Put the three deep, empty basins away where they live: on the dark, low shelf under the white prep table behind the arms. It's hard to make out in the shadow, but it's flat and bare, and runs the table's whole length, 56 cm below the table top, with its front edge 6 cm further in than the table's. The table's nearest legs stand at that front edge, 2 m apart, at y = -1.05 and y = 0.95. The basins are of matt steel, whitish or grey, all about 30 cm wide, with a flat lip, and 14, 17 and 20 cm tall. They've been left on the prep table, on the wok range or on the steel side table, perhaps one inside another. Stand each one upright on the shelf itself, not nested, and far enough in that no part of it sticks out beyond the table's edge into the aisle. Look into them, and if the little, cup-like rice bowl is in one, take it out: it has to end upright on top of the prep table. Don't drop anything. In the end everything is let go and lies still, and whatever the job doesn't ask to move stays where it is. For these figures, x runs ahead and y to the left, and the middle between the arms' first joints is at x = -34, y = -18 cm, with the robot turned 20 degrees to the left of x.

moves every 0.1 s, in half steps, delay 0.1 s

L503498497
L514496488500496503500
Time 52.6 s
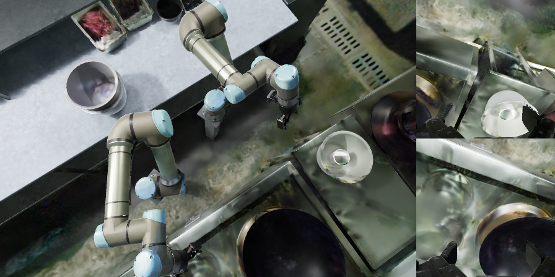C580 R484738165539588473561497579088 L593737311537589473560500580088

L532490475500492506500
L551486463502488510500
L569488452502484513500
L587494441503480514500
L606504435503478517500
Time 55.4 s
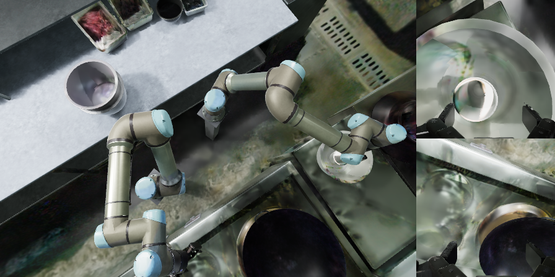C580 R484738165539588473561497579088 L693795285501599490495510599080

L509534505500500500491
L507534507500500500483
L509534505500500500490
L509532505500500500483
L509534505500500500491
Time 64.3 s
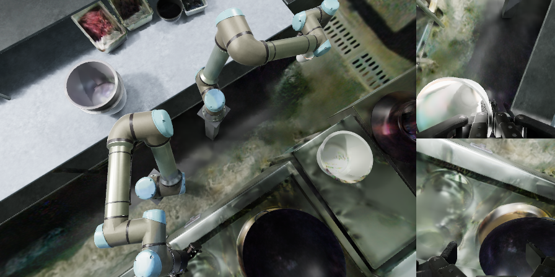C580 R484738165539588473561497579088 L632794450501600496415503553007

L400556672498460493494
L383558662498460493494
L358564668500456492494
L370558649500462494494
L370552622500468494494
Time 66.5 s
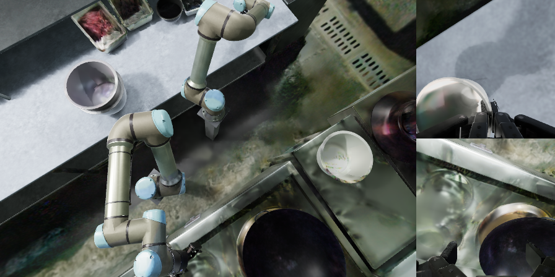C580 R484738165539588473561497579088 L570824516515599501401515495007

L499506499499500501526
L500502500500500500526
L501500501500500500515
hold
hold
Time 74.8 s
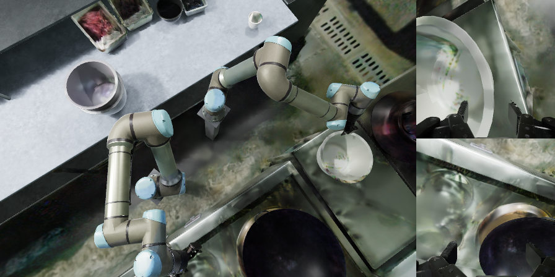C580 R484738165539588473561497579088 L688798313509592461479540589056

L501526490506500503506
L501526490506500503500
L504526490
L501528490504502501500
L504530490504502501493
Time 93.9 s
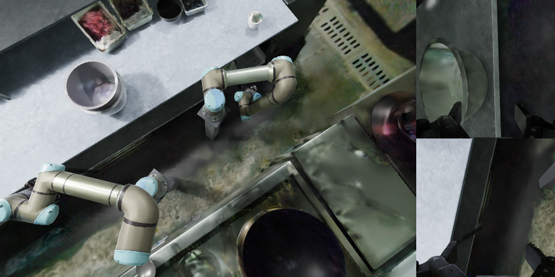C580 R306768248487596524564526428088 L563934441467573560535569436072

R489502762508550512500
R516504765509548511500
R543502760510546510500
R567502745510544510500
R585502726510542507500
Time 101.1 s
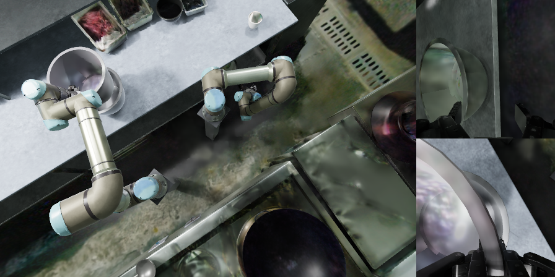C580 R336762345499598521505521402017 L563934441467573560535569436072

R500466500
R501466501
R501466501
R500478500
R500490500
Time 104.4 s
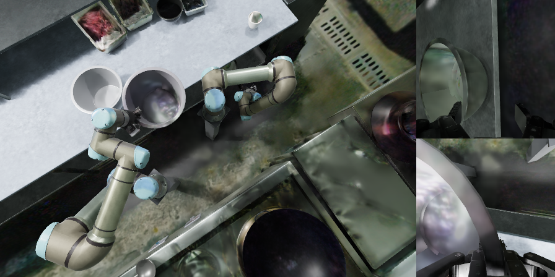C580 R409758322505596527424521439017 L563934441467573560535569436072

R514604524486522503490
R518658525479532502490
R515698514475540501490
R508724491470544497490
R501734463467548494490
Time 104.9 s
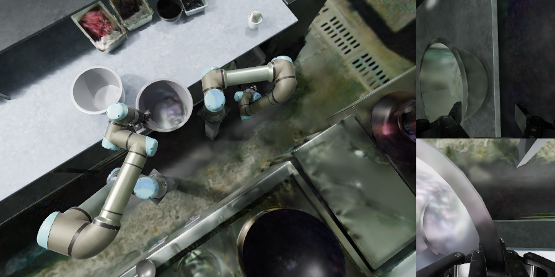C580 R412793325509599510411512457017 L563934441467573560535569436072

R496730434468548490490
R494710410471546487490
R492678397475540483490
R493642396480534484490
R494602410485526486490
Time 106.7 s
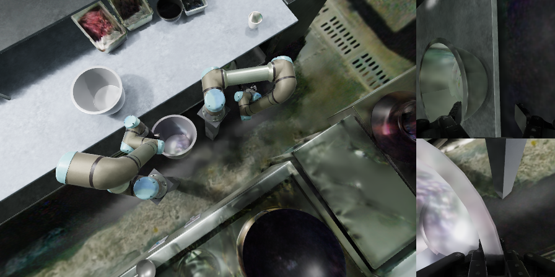C580 R409855309517597483404512474017 L563934441467573560535569436072

R486590574503454517490
R484602573503448517490
R481612567506446517490
R478620559509444517490
R476626549509442517490
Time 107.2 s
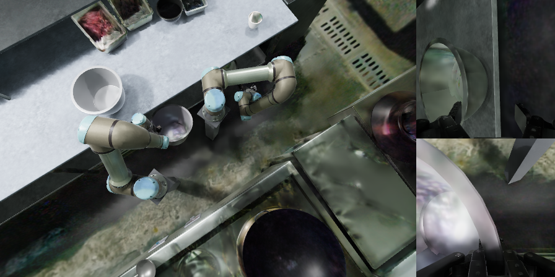C580 R406878325509599493421502438017 L563934441467573560535569436072

R476628538509442514490
R474628525510442512490
R472624512512444511490
R470616500512446511490
R473604491512452508490
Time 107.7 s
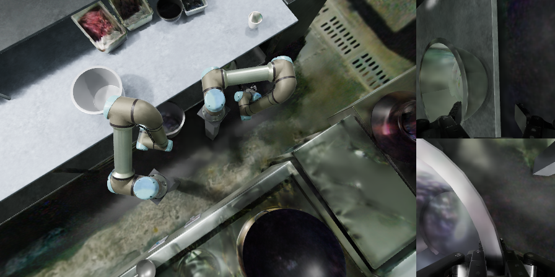C580 R400907331500600503457503410017 L563934441467573560535569436072

R474592484510456507490
R477580481510462504490
R479564481509470502490
R485546484506478503490
R488526489504486501490
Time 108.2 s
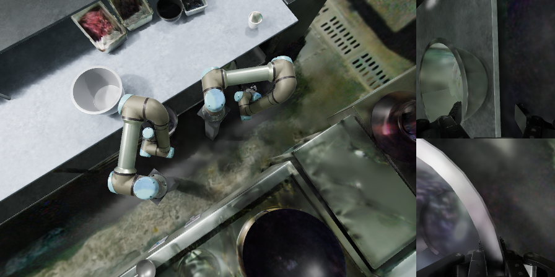C580 R395924327495599510483509402017 L563934441467573560535569436072

R494512495501494501490
hold
hold
hold
hold
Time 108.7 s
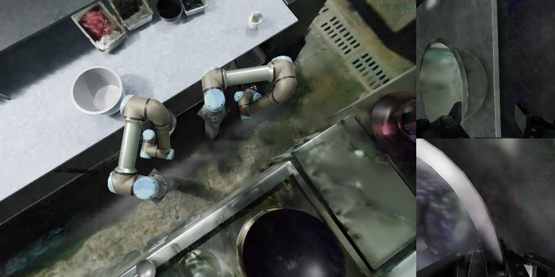C580 R394926326494599510486509401017 L563934441467573560535569436072

R495508514503492500490
R479528552507472498490
R456550595511446497490
R431560627515428495490
R419558635517422494490
R420544619515430492490
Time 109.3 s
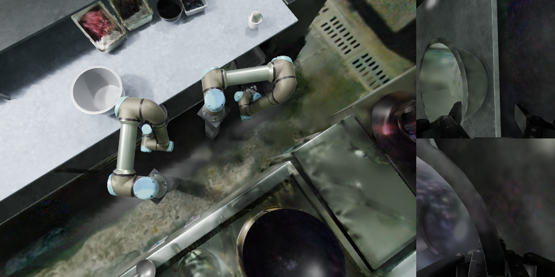C580 R384935348491598517526519405017 L563934441467573560535569436072

R441528582510452495490
R470512535504478498490
R492504506
hold
hold
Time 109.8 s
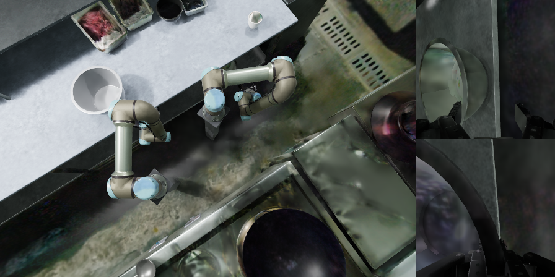C580 R376939358490598519545522414017 L563934441467573560535569436072

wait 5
R500508500
R500514500
R499520501
R500518503
R500512503500500500525
R500506503500500500525
R500500503500500500525
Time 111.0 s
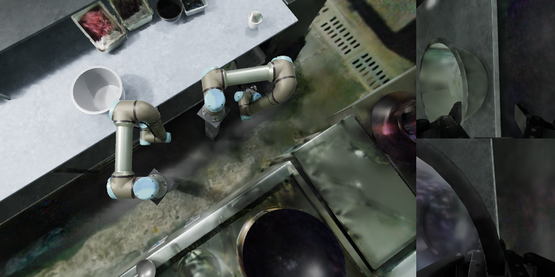C580 R376942358489598519545522414026 L563934441467573560535569436072

R501500501500500500516
hold
hold
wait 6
R500492500509500502509
R500482500516500506509
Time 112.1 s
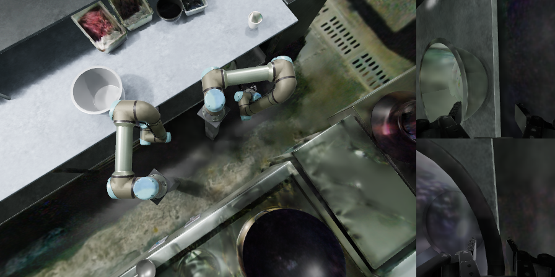C580 R376942358489597520545523414042 L563934441467573560535569436072

R499476499520500511518
R499476499519500512510
R497476500520500511519
R497476500522500512510
R501476496520500511511
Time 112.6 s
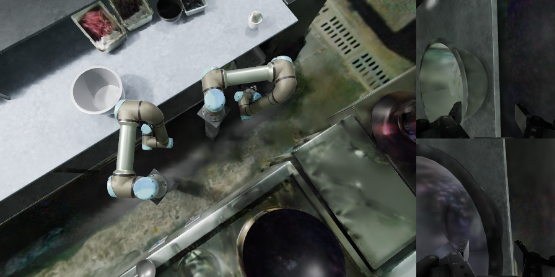C580 R376936359481591536543541419070 L563934441467573560535569436072

R505478488516500509500
R505476486514500508500
R505476486514500508500
R507476487516500509500
R507478487514500508500
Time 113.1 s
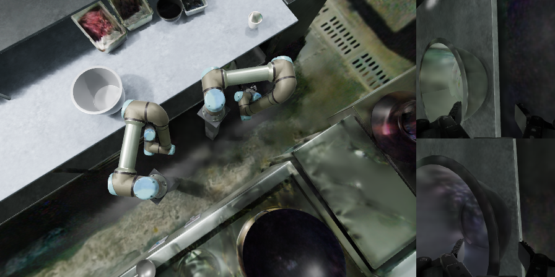C580 R377930356475584548539554425072 L563934441467573560535569436072

R505476486516500509500
R505476486514500508500
R504486490510500507500
R501494496
R499500499
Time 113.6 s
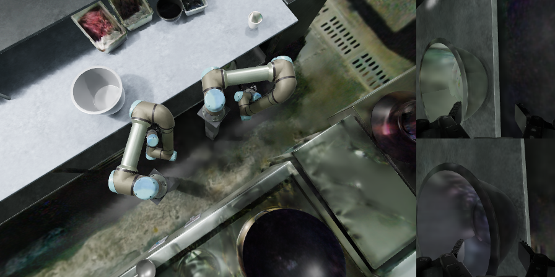C580 R379926354471578555536562431072 L563934441467573560535569436072

hold
hold
R501498499496502502500
R509496487482514511500
R519486471463528520500
R526476451445542530500
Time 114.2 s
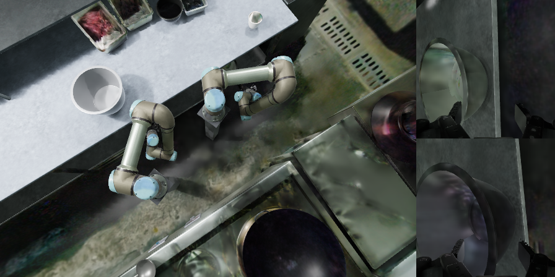C580 R380926351470582549527556422072 L563934441467573560535569436072

R523462431435552535500
R518452413431558537500
R509444402431558534500
R503442402437552529500
R495448417449544523500
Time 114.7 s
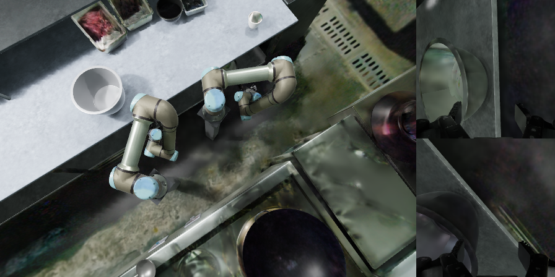C580 R383915332460590516478508403072 L563934441467573560535569436072

R495462444467528513500
R498482476485514505500
R500496494
hold
hold
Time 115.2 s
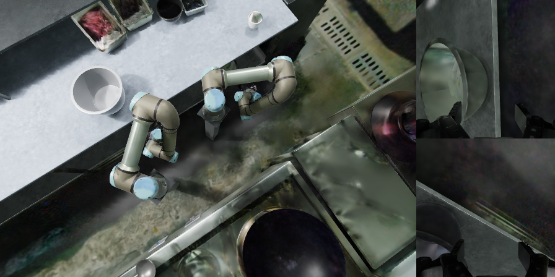C580 R383911325457590509466493406072 L563934441467573560535569436072

hold
R490498493497498503500
R462490473489494503500
R421478444479490505500
R389464411468486503500
R372454376459484500500
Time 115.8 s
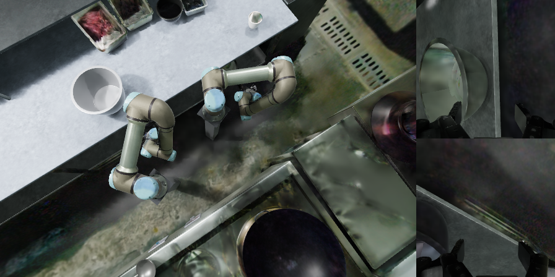C580 R371908316454589496471480406072 L563934441467573560535569436072

R369444344453480495500
R380436315450478489500
R402430300450476484500
R428430295454476479500
R457432305459478476500
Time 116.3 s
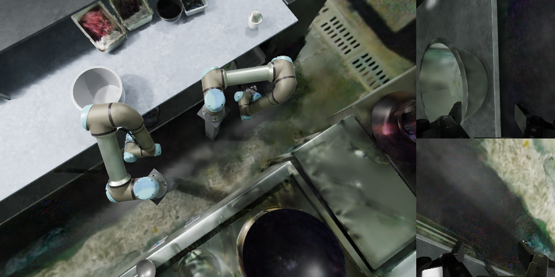C580 R346893274467583454483447417072 L563934441467573560535569436072

R479440328468480476500
R496452369477484478500
R501470416487490485500
R503486465495496493500
R500496492
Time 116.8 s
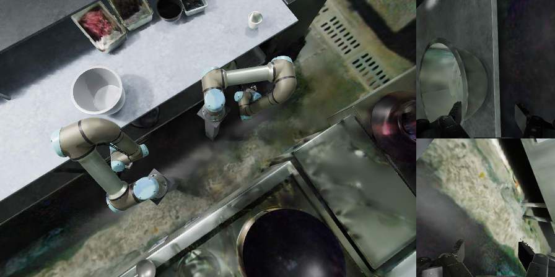C580 R343884247484577438483436425072 L563934441467573560535569436072

hold
hold
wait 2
R498498509503498497500
R491492530510490490500
R477476560523480481500
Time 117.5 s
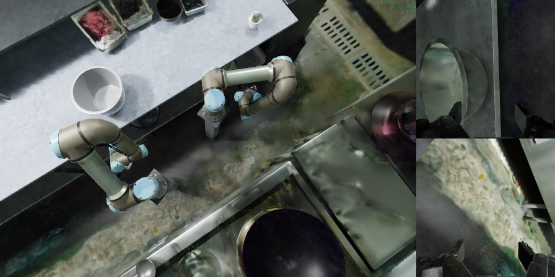C580 R343883248487578439483438424072 L563934441467573560535569436072

R454446588536470473500
R425402599550466470500
R395350593560466474500
R375298570567470480500
R371256536569474490500
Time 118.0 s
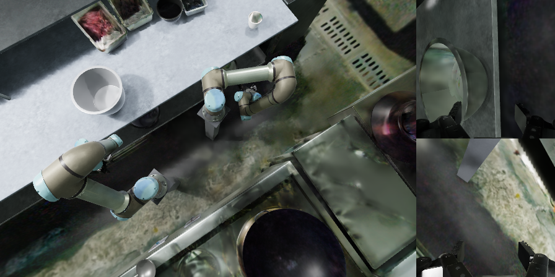C580 R325858268517595475495475403072 L563934441467573560535569436072

R384236502566478499500
R411246475557482506500
R442288465543488510500
R469360471527494509500
R488436486512498505500
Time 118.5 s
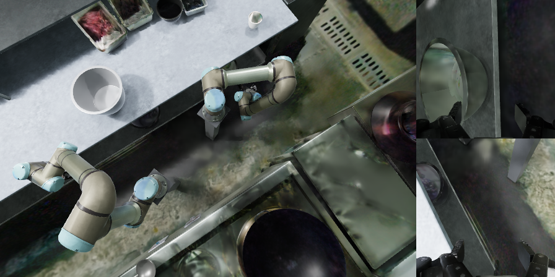C580 R307806264514597517507516402072 L563934441467573560535569436072

R497486497
hold
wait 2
R490492534504508501500
R472474624514530502500
R464454742527558506500
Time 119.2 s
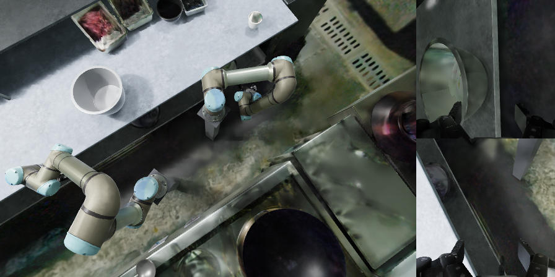C580 R304803271514597520501520402072 L563934441467573560535569436072

R482440832536578509500
R498460732524554506500
R524462730524554503500
R545464719524552503500
R555464726526554502500
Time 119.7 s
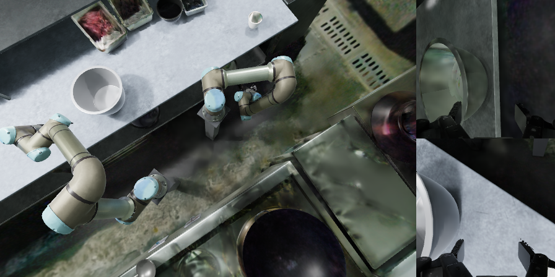C580 R305792332523591533454540421072 L563934441467573560535569436072

R532484603513524501500
R508498527503506500500
hold
hold
hold
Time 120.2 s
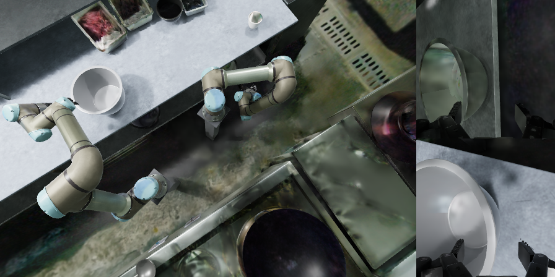C580 R309790345526590535446544428072 L563934441467573560535569436072

hold
R502510504494500503500
R502520510492500506500
R502528513489500509495
R502528513490500507495
R503530511488500508490
R503530514488500508495
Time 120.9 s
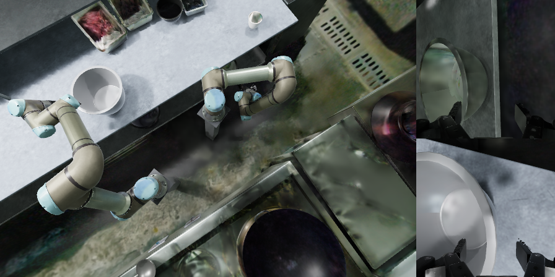C580 R309795347521593529444536425067 L563934441467573560535569436072

R503532511492500506492
R503532508494500503500
R504534504496500502493
R505534507
R505534507497500503493
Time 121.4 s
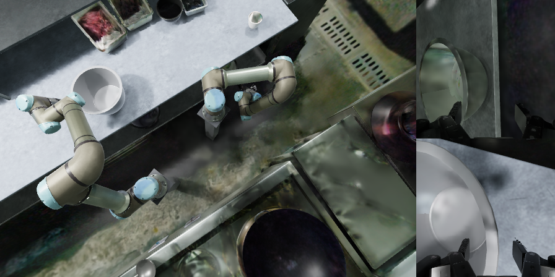C580 R310802349518595524443530424055 L563934441467573560535569436072

R506536505497500503500
R506534505494500503493
R504532504
R504522504
R503520503499500501500
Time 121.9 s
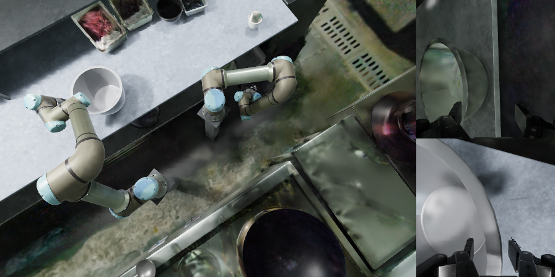C580 R311808350516596522442527423048 L563934441467573560535569436072

R503522503
R503524503496500502500
R503516503
R503510500499500501460
R500504500500500500460
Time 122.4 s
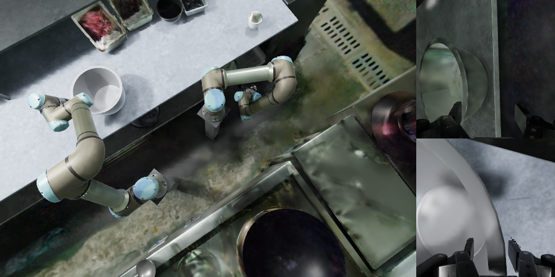C580 R312811351515597520442525423047 L563934441467573560535569436072

R501504499500500500460
R500500500500500500469
R500502500500500500478
R501502499500500500479
R501502499500500500479
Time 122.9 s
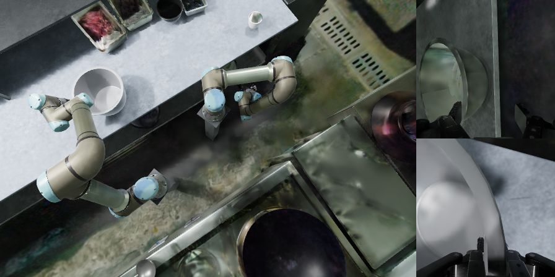C580 R312811351515597520442525423021 L563934441467573560535569436072

hold
hold
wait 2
R500488500
R500476500
R500472500
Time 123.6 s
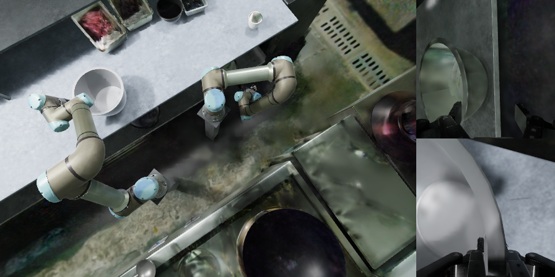C580 R312811351515597520442525423021 L563934441467573560535569436072

R499466501
R497466503
R497466503
R497478503
R499488501
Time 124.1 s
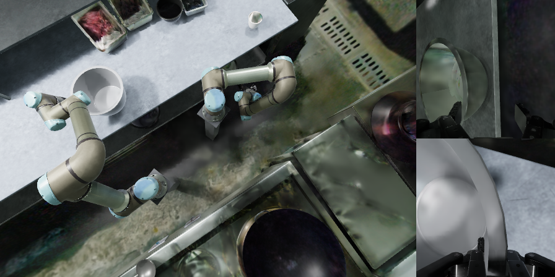C580 R312805351515597520442525423020 L563934441467573560535569436072

R497492503
R497494503
R497494503
R497494503
R499496501
R499496501
hold
